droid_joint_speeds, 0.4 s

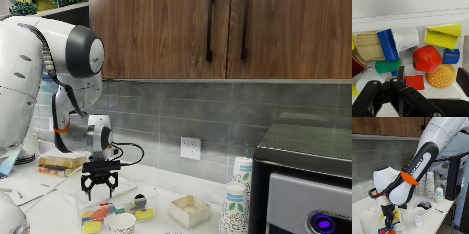R joints 6 20 25 -126 -15 142 -11, 474 290 114, -1 -3 -100, -79 61 -1, 76. Camera -65 -410 559, 84 53 -12, 54 -84 3

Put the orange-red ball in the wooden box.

[0.02, 0.06, -0.03, 0.00, -0.04, 0.06, 0.03, 0.17]
